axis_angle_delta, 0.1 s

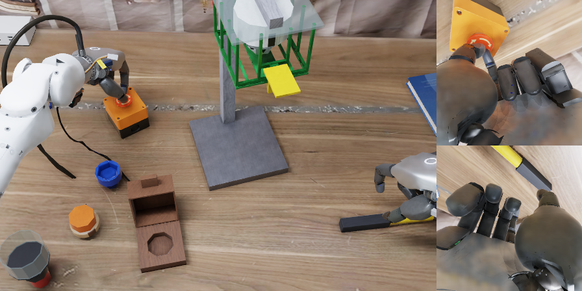R 489 -261 95, 8 17 -98, -99 -11 -10, 40, tips -52 -134 240, -49 -185 240, -11 -127 172, 11 -127 167, 23 -134 139. L 733 259 83, 1 -1 -100, 97 22 1, 0, tips -61 160 214, -64 166 216, -32 148 127, -13 150 125, 2 166 111. Camera -5 -6 892, 60 6 -80, 7 -100 -2

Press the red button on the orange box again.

right position: 0.0 0.0 0.0; rotation: -0.93 0.07 0.37 0.1; gripper: 4.2; thumb: 0.0 0.0 0.0; index: 0.0 0.0 0.0; middle: 0.0 0.0 0.0; ring: 0.0 0.0 0.0
left position: -0.2 0.1 0.1; rotation: 0.24 0.95 0.22 0.6; thumb: -0.1 -0.1 0.0; index: 0.0 -0.1 0.0; middle: 0.0 0.0 0.0; ring: 0.0 0.0 0.0
